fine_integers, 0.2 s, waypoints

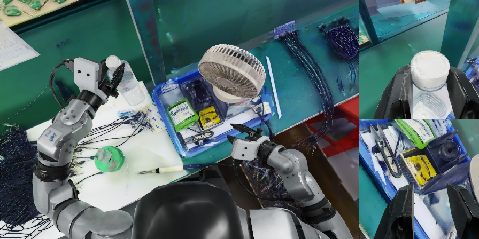R 215 -145 111, 59 56 -58, 79 -26 56, 33. L 380 151 245, 88 -42 -24, -42 -91 2, 33. Camera 109 14 720, 24 -2 -97, -8 -100 0
21521,-14513,11098,-20315,-19096,-14384,3273,38005,15136,24475,22253,-4818,17331,3270

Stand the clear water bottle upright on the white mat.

22345,-9996,8728,-18041,-23402,-14089,3398,38704,16094,22711,22143,-4661,17733,2028
